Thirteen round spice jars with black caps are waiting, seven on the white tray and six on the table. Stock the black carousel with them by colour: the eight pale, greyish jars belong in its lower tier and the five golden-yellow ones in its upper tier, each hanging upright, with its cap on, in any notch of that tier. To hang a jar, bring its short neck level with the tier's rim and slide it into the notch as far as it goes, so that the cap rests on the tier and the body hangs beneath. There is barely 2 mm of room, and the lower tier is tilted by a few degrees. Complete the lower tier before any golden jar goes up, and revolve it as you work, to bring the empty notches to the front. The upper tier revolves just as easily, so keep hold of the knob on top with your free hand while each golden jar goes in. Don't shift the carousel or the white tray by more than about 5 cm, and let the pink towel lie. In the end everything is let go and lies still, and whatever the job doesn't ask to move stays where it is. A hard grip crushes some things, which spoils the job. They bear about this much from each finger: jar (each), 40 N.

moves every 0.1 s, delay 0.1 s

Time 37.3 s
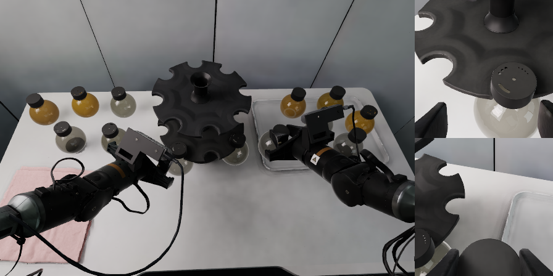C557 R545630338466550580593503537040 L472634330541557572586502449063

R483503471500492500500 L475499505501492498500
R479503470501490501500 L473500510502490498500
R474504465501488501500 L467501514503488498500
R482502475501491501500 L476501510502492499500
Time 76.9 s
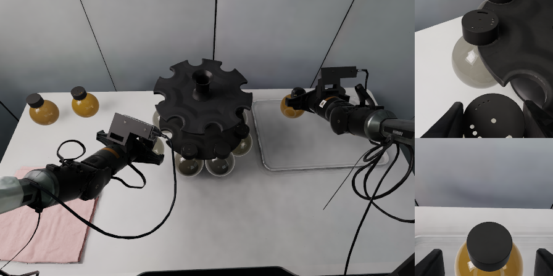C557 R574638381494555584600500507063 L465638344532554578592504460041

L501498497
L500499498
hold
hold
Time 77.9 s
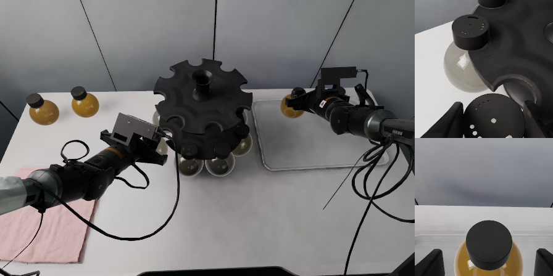C557 R574639381494555583600500507063 L468637344533553578591503459041

L513501510
L513502509501502499500
L514502509
L513501510501502499500
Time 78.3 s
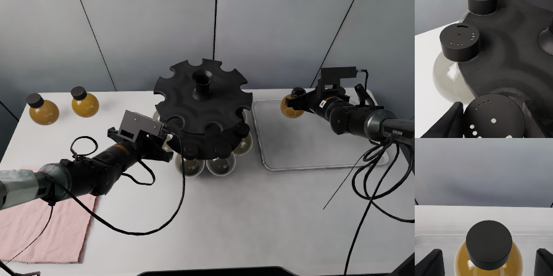C557 R574639381494555583600500507063 L471638346535553577590502457041

L513500510
L510499509502502499500
L510498508
L510498508
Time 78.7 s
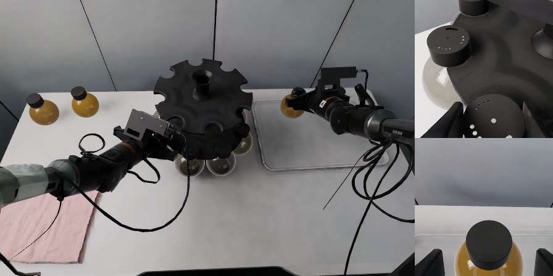C557 R574639381494555583600500507063 L474639348536553576590502456041

L508501507501502500500
L506504506500502502500
L503503505
L502503504
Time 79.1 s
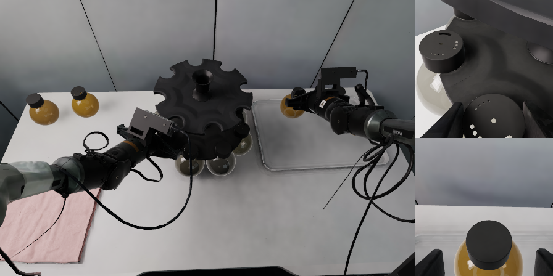C557 R574639381494555583600500507063 L475640349537553576589503455041

L502503503
L502503503
L502502503
L502503503
L501502502
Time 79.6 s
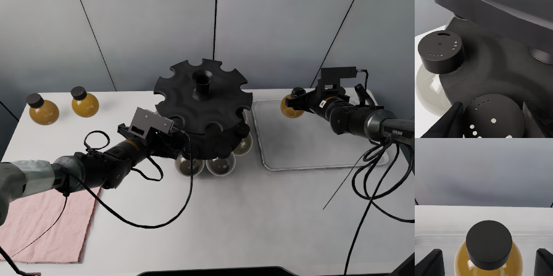C557 R574639381494555583600500507063 L476640349537553576589503454041

hold
hold
hold
L501500501500500500524
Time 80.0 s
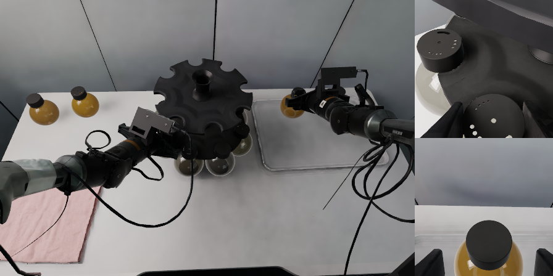C557 R574639381494555583600500507063 L476640349537554576589503454041

L500500501500500500524
L496494492500500500513
L492488484
L487475469
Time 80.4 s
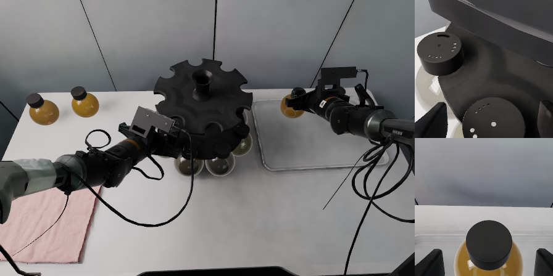C557 R574639381494555583600500507063 L475639348537553576589503454063

L484464459499501500500
L490455456498503500500
L497450457496504500500
L512448473495505500500
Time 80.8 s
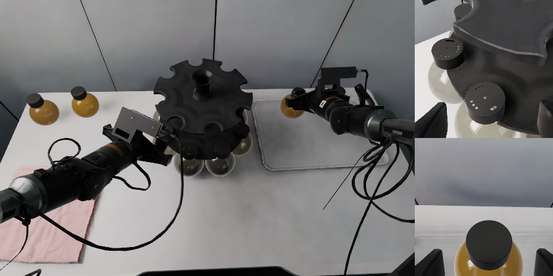C557 R574639381494555583600500507063 L473624336540553575587503451063

L522445489495505500500
L532450512495504500500
L536457527496503500500
L533473532496501500500
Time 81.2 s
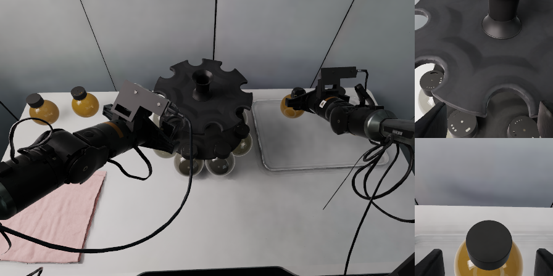C557 R574639381494555583600500507063 L483605339544555571584502446063

L530486530495501500500
L527492528495500500500
L518496519497500500500
L516504519497503499500
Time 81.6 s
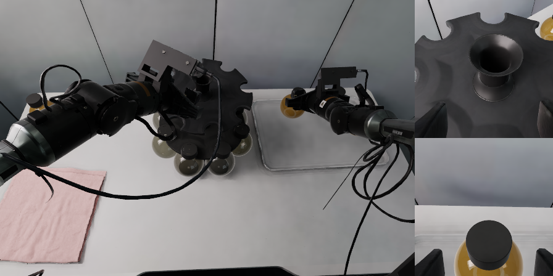C557 R574639381494555583600500507063 L492600350544557569583501445063

L515511520498505500500
L513512519498505500500
L510513517498508499500
L508511515499511499500
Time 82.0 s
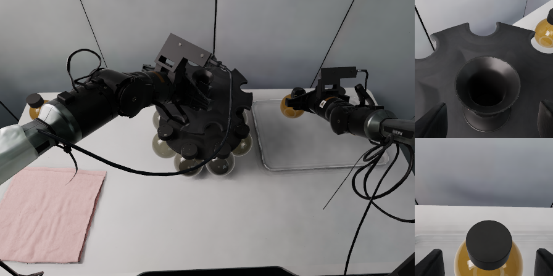C557 R574639381494555583600500507063 L497604356549559565580501439063

L506508511500511499500
L506507507499511499500
L506506505499510498500
L506505504499510499500
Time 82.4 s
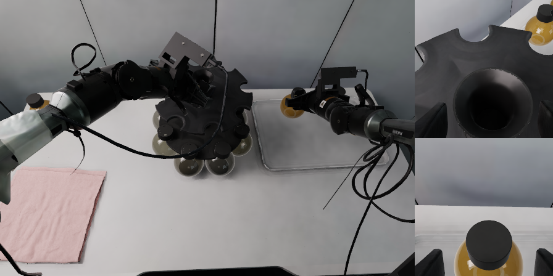C557 R574639381494555583600500507063 L500607359557558558571502429063

L504504503498507499500
L504504503498507499500
L504504502498508498500
L504504502498507498500
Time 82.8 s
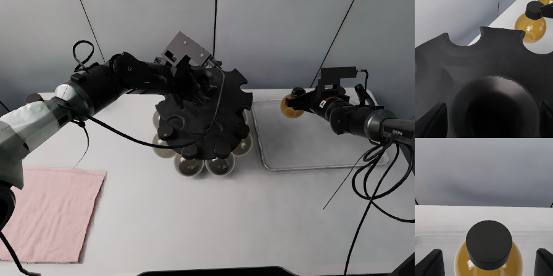C557 R574639381494555583600500507063 L501609361562559553564501423063

L504503500499506498495
L503502500498505498495
L502500499498503498495
L501499499498501498495
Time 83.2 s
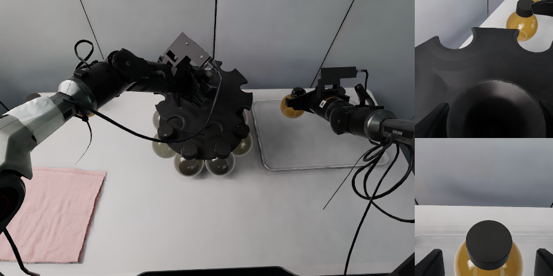C557 R574639381494555583600500507063 L502610362565559549559501419058

L500499498498500498495
L500498498499500498495
L500498498499500498495
L500499498498500498495
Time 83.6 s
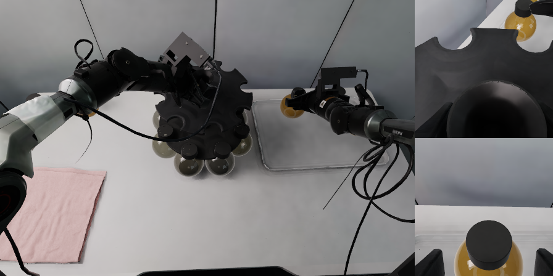C557 R574639381494555583600500507063 L502610362565558548559501419051

L499500498498500499495
L499500499499500499495
L500500499499500500495
L500500499500500500495
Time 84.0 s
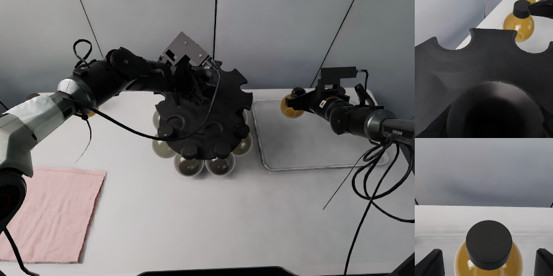C557 R574639381494555583600500507063 L502610362566558548559499419044

L500500499500500500495
L500500500500500500495
L500500500500500500495
L500500500500500500495
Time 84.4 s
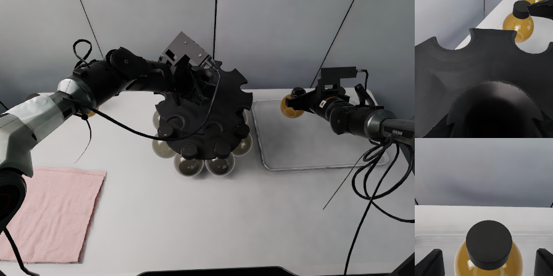C557 R574639381494555583600500507063 L502610361566558548559499419038

L500500500500500500495
R499505506 L500500500500501500495
R499509512501501500500 L500500500500503500508
R499513516 L500500499500505500500
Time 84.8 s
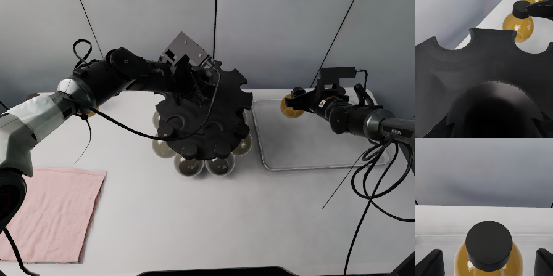C557 R574640382494556583600500507063 L502610361566558547559499419038

R498513518 L500500500500507500500
R498510517 L500500500500508500500
R498508515 L500500500500509500500
R498504511 L500500500500507500500
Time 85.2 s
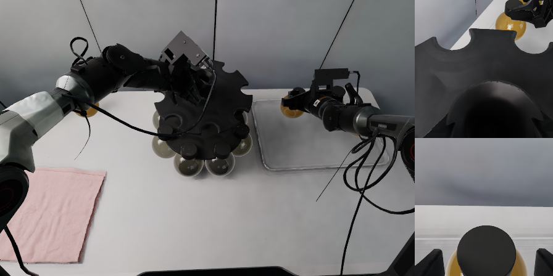C557 R574646387495556583600500506063 L502610361570558542552499415038

R498502508 L500500501500506500500
R499499505 L500500501500504500500
R499497504
R499496503502500500494
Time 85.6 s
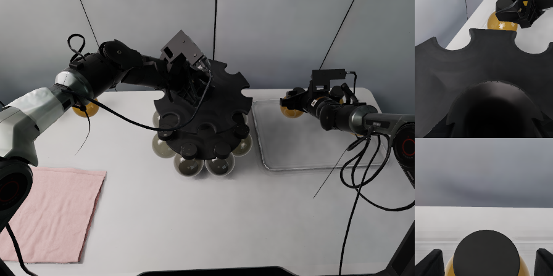C557 R574648389495556583600500506063 L502610361572558539548499412038

R498495503502500500494
R498496502502500500489
R498496502502500500489
R499496501501500500489
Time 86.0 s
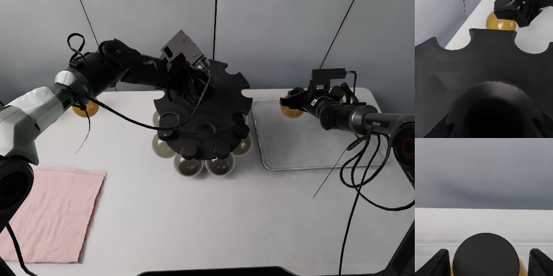C557 R574647389495555583600500506049 L502610361572558538547499412038

R499498501501500500489
R499490500501500500489
R499482500500500500489
R497469499500499500489
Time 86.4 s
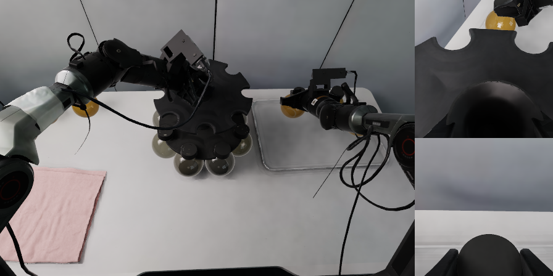C557 R574646389496555583600500505041 L502610361572558538547499412038

R495456498501499500494
R488453491501497500494
R481456485501496501494
R479464483500495501505
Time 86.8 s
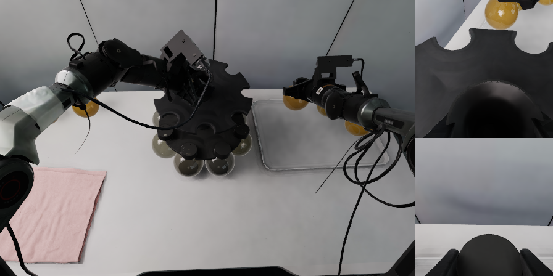C557 R572633388494554584600500507041 L502610361572558538547499412038

R475472478499494501500
R472479474498494501500
R472483473498494500500
R471484472499493500500
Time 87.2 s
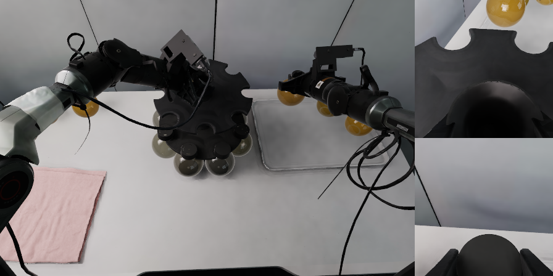C557 R563624382488554584599501513041 L502610361572558538547499412038

R470483471499492500500
R471484472499493500500
R470484473499492500500
R472486474499493500500
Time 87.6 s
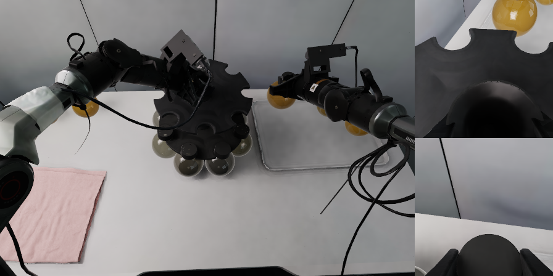C557 R553618374480553582598502522041 L502610361572558538547499412038

R475488476499493499500
R481491480499495499500
R485492484499496499500
R487493486499496499500
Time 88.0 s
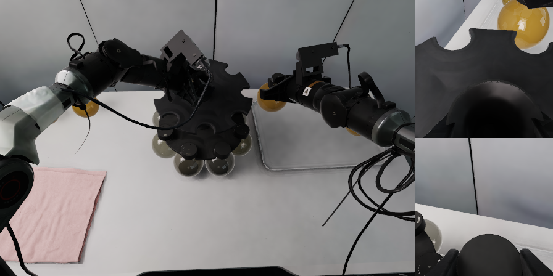C557 R546614369475553581596502528041 L502610361572558538547499412038

R489494488499497499500
R491495489500497499500
R493495491
R494495491499498500500
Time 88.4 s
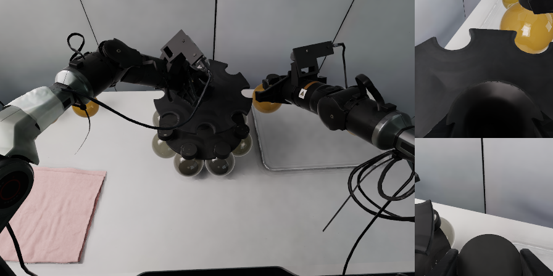C557 R542612366473553580595502531041 L502610361572558538547499412038

R494496491499497499500
R493495491499497499500
R494495493
R497495495
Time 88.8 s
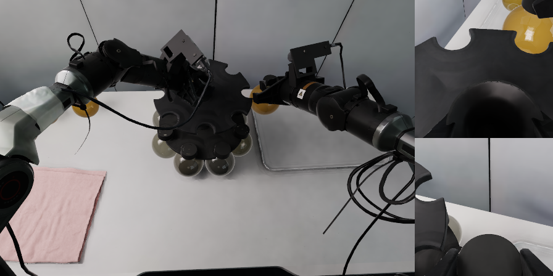C557 R540612365471554579594502533041 L502610361572558538547499412038

R499495496
R500495497
R500495497
R500495497
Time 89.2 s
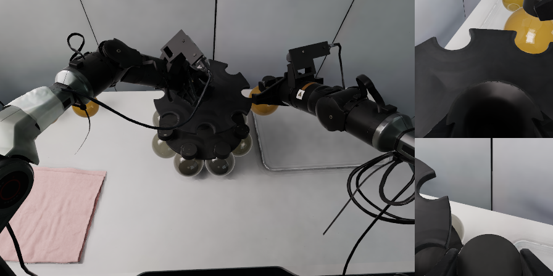C557 R540612364471554579594502534041 L502610361572558538547499412038

R500496498
R500498498
hold
hold
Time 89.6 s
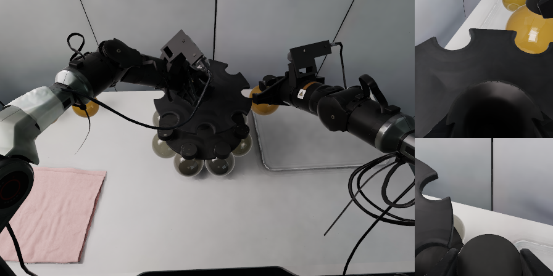C557 R540611364470554579594502534041 L502610361572558538547499412038

hold
hold
R494500498501499501500
R489500497501498502500
R486500496501497502500
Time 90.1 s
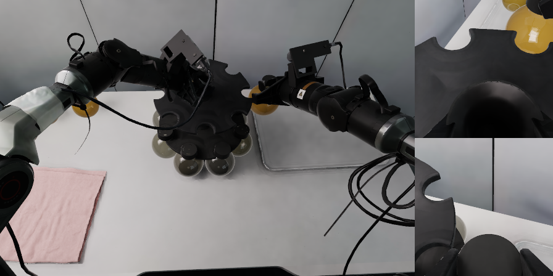C557 R538611363469553579594503535041 L502610361572558538547499412038

R485501496502497502500
R486501498501497502500
R486501499501498502500
R484499500501497502500
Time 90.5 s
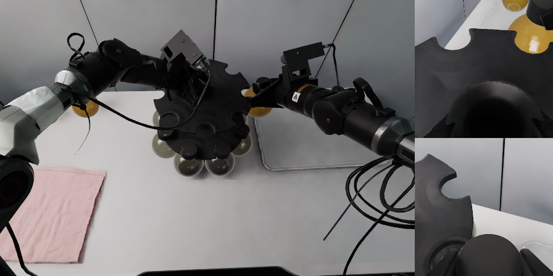C557 R536611362467553578593502538041 L502610361572558538547499412038

R481499500501497502500
R480498501502497502500
R480496502502497503500
R484494502503498503500
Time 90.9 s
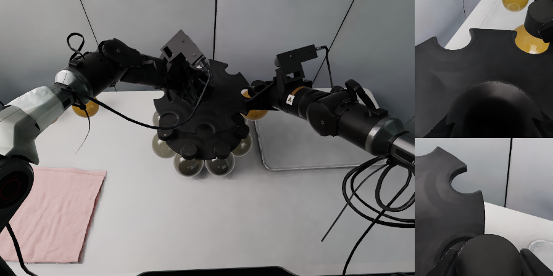C557 R532613361466555576592502540041 L502610361572558537547499412038

R485493502503498503500
R484493502503497503500
R484496502503497502500
R486498502503497501500
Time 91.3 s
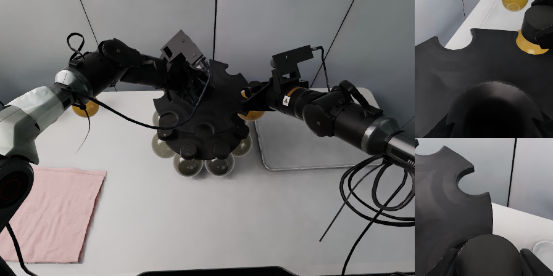C557 R530613361465555576591502541041 L502610361572558537547499412038

R489500503503497500500
R493501503502498500500
R495500503
R496501503
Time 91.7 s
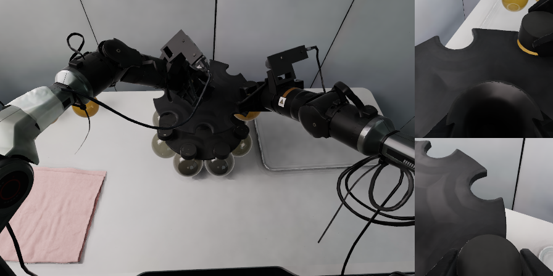C557 R528613361463554576590501543041 L502610361572558537547499412038

R497501503
R497501503
R497500503
R498501503
